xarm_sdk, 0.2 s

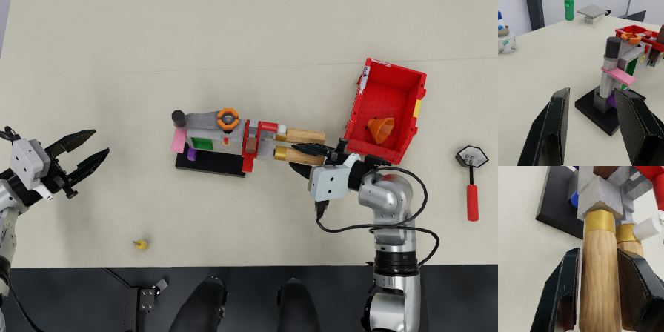R 353 -70 101, 34 86 -39, 79 -3 61, 28. L 324 244 182, 68 -72 -12, -72 -69 0, 34. Camera 137 -6 823, 26 2 -97, 8 -100 0
right.set_servo_cartesian([353.5, -70.4, 101.2, 122.6, -43.8, 134.7])
right.set_gripper_position(288)
left.set_servo_cartesian([324.1, 243.8, 182.2, -180.0, -83.2, -46.4])
left.set_gripper_position(357)

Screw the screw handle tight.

right.set_servo_cartesian([352.5, -73.8, 103.1, 119.1, -41.4, 137.1])
right.set_gripper_position(424)
left.set_servo_cartesian([324.2, 243.9, 182.4, -180.1, -83.2, -46.2])
left.set_gripper_position(363)
